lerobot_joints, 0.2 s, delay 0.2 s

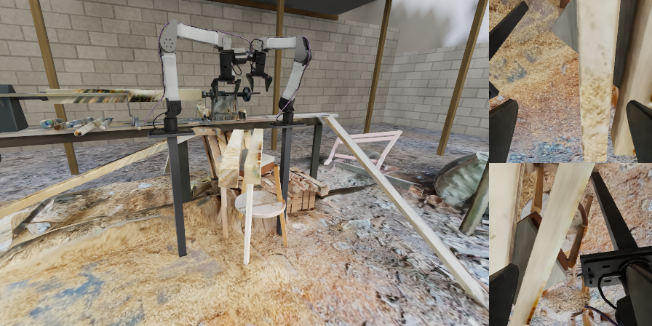R joints 32 72 75 -81 11 40, 177 -230 197, 28 -5 -96, -16 -99 0, 87. L joints -92 89 82 -76 -13 -62, -1 51 162, 23 -11 -97, -48 -88 -1, 87. Camera -1135 464 214, 86 -39 -31, -41 -91 1
{"right_j1.pos": 32.0, "right_j2.pos": 71.7, "right_j3.pos": 75.3, "right_j4.pos": -81.3, "right_j5.pos": 10.7, "right_j6.pos": 39.9, "right_grip.pos": 100, "left_j1.pos": -91.9, "left_j2.pos": 89.2, "left_j3.pos": 82.1, "left_j4.pos": -76.4, "left_j5.pos": -13.4, "left_j6.pos": -62.5, "left_grip.pos": 100}

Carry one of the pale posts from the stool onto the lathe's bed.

{"right_j1.pos": 55.4, "right_j2.pos": 71.4, "right_j3.pos": 58.6, "right_j4.pos": -74.3, "right_j5.pos": 13.7, "right_j6.pos": 76.6, "right_grip.pos": 100, "left_j1.pos": -107.9, "left_j2.pos": 101.2, "left_j3.pos": 80.2, "left_j4.pos": -68.0, "left_j5.pos": -7.8, "left_j6.pos": -80.1, "left_grip.pos": 100}
